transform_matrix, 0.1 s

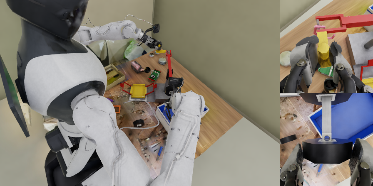R 374 -270 279, 35 42 -84, 76 -65 0, 79. L 623 125 283, 59 -67 -46, -74 -68 4, 16. Camera -6 -477 919, 35 47 -81, 80 -60 0
right matrix: 0.544 0.761 0.354 0.374 0.635 -0.649 0.419 -0.270 0.548 -0.003 -0.836 0.279; gripper: 0.079
left matrix: 0.338 -0.735 0.588 0.623 -0.309 -0.677 -0.669 0.125 0.889 0.045 -0.456 0.283; gripper: 0.016

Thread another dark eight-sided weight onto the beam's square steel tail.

right matrix: 0.541 0.763 0.354 0.378 0.637 -0.647 0.420 -0.265 0.549 -0.002 -0.836 0.279; gripper: 0.038
left matrix: 0.349 -0.729 0.588 0.623 -0.314 -0.682 -0.660 0.128 0.883 0.045 -0.467 0.279; gripper: 0.011
